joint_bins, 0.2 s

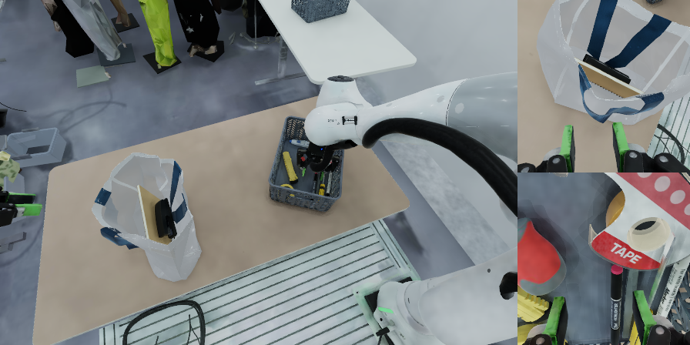R joints -1 8 9 -127 11 122 36, 472 -305 32, -22 14 -97, -56 -83 0, 53. L joints -47 -39 47 -125 -7 111 53, 467 381 339, 17 -57 -81, -85 -51 17, 33. Camera 133 20 774, 48 -17 -86, -35 -94 -1

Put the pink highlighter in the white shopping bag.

128 129 128 127 128 131 128 164 128 128 128 128 128 128 128 101
